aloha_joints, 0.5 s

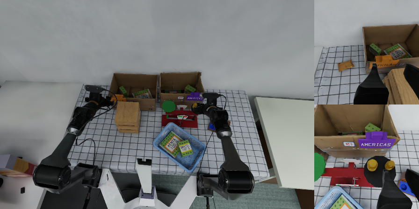R joints 6 73 -58 0 35 -1, 363 -274 236, 68 5 -73, 7 -100 0, 30. L joints -4 66 -51 -2 22 1, 361 267 267, 82 -7 -57, -9 -100 0, 48. Camera -155 -40 1026, 54 3 -84, 7 -100 2
[-0.063, 1.154, -0.893, -0.031, 0.388, 0.026, 0.48, 0.097, 1.279, -1.017, 0.008, 0.611, -0.010, 0.30]

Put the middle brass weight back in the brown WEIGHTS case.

[-0.063, 1.154, -0.893, -0.031, 0.388, 0.026, 0.48, 0.097, 1.287, -1.019, 0.001, 0.591, -0.003, 0.29]
